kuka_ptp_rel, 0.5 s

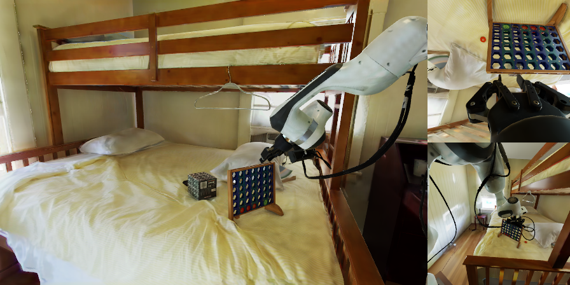R joints -42 14 32 -127 47 186 -54, 659 -193 262, 68 -10 -73, 15 99 0, 47. Camera 161 603 523, 71 -67 -20, -68 -73 2

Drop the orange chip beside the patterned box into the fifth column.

PTP_REL {A1 16.60, A2 -3.53, A3 -21.09, A4 2.48, A5 -10.80, A6 -9.52, A7 18.41}
